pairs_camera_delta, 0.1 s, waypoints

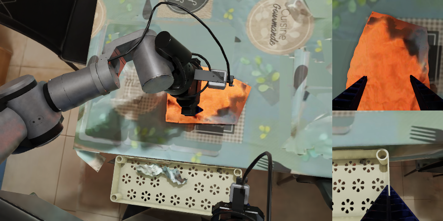R 198 231 838, 23 -36 90, 97 7 -21, 2. L 102 -45 862, 53 21 82, -12 98 -18, 84. Camera 858, -20 -19 -96

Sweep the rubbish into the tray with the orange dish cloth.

R: position x=+0 y=+0 z=+0 rotation rx=+0.2 ry=+0.1 rz=-0.5 grip=-2 | L: position x=+3 y=-49 z=+9 rotation rx=+0.1 ry=+0.4 rz=+0.6 grip=-1
